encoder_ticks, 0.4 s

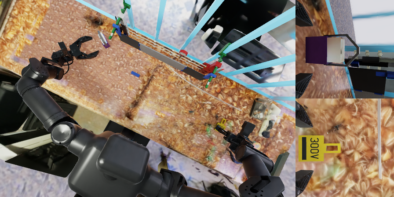R joints 33 -142 26 -104 -129 11 14, 365 -513 42, 18 1 -98, 7 -100 0, 85. L joints 104 106 24 -71 116 -70 -46, 411 493 43, 82 -51 -25, -53 -85 0, 92. Camera 295 32 996, -1 -1 -100, 52 -86 0
2422,429,2349,862,575,2174,2210,85,3235,3256,2318,1243,3373,1254,1523,92

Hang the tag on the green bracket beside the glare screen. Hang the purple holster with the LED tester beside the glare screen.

2438,436,2339,870,573,2169,2205,84,3239,3278,2321,1252,3379,1256,1535,92
